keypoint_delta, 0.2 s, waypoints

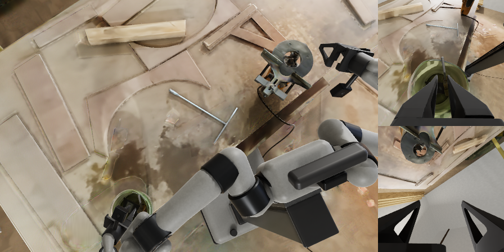R 446 877 420, -35 62 70, -90 -42 -7, 89. L -177 1200 -48, 40 63 67, 88 -8 -46, 21. Camera 1410, 2 98 21, 100 -2 0

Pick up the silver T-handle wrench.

R500500500496498500504502500 L501463503525501485474504514
